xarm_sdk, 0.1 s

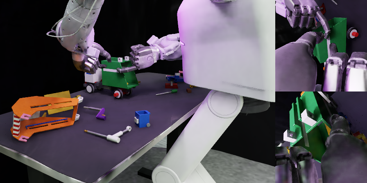R 460 4 158, 98 3 -20, 3 -100 -1, 82, tips -50 -49 203, -52 -147 200, -18 -75 99, 1 -78 91, 19 -87 80. L 433 158 183, -39 -81 -44, 74 1 -67, 21, tips -42 81 195, -40 109 195, -17 75 101, 3 76 93, 21 82 84. Camera -227 922 338, 54 -80 -26, -83 -56 0
right.set_servo_cartesian([460.5, 3.8, 157.8, -177.9, -78.3, -0.3])
right.set_gripper_position(741)
right.move_thumb(-50.1, -48.7, 202.5)
right.move_index(-51.7, -146.8, 200.5)
right.move_middle(-17.5, -74.8, 99.2)
right.move_ring(1.1, -78.5, 90.6)
right.move_little(19.3, -86.8, 80.0)
left.set_servo_cartesian([433.5, 158.2, 182.6, -123.3, 36.5, 132.9])
left.set_gripper_position(186)
left.move_thumb(-41.7, 80.9, 195.2)
left.move_index(-40.2, 108.9, 195.2)
left.move_middle(-16.6, 74.7, 100.7)
left.move_ring(2.8, 75.6, 92.7)
left.move_little(20.6, 82.5, 84.1)

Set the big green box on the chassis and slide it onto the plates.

right.set_servo_cartesian([460.4, 3.9, 156.1, -177.7, -78.3, -0.4])
right.set_gripper_position(361)
right.move_thumb(-50.2, -48.6, 202.5)
left.set_servo_cartesian([433.5, 158.1, 182.4, -123.4, 36.5, 132.9])
left.set_gripper_position(197)
left.move_thumb(-41.4, 81.6, 194.9)
left.move_index(-40.1, 108.6, 195.1)
